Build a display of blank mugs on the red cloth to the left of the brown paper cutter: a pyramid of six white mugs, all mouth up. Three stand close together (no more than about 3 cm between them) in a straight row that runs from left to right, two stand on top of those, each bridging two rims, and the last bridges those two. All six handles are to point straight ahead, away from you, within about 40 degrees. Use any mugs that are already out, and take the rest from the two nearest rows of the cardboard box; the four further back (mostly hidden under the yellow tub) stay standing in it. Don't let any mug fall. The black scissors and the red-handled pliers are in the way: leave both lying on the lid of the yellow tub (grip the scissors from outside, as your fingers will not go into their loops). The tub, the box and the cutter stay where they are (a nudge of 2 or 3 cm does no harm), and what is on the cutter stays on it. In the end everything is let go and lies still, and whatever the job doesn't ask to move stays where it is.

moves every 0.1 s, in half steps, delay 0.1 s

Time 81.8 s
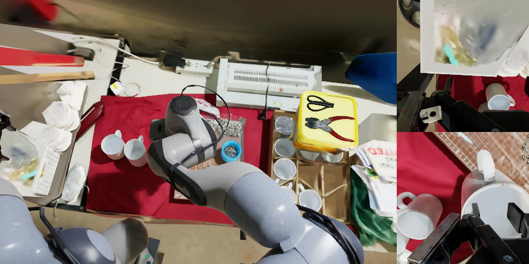C568 R476764335490599492572502431042e541646250 L359720329500600500501500600088e438641241

R415564532497446497521
R425576532497454497521
R439584529497462497521
R459572526497476497521
R469572526497486497521
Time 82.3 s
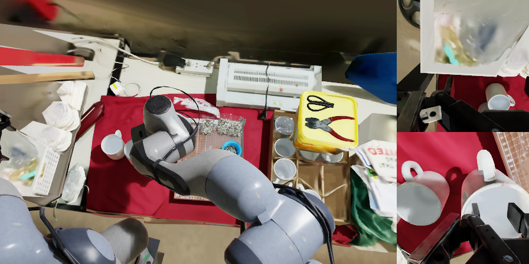C568 R464773337493599490588501452042e535652260 L359720329500600500501500600088e438641241

R477566524500492498521
R479562524501494498521
R480558521501496498521
R480552521502496500521
R480546521502498500521
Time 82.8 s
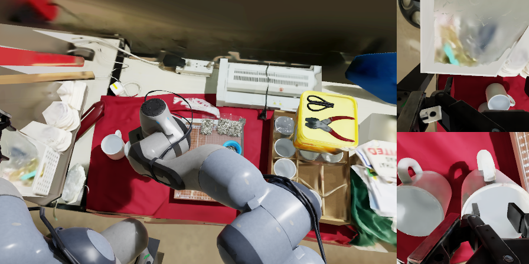C568 R462782338494599488590500456042e532657266 L359720329500600500501500600088e438641241

R480542521502498500521
R482540521501498498521
R484536520501500498521
R486538518501500498521
R488540519502500500521
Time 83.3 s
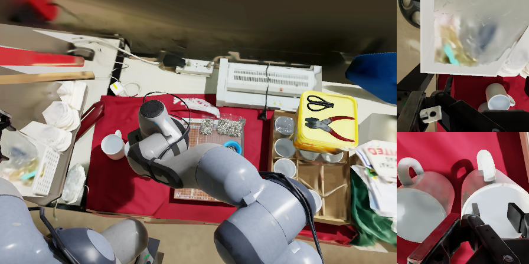C568 R460785338494599488590500457042e531659268 L359720329500600500501500600088e438641241

R490538519502500500521
R492534518501502498521
R492530516501500498521
R492526518501500498521
R492524516501502498521
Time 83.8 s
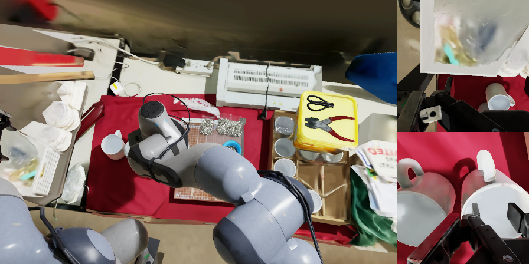C568 R460787339494599488590500457042e530660270 L359720329500600500501500600088e438641241

R494524516501502498521
R493522514502502500521
R492518510502502500521
R495510505500504500521
R498506499500502500521
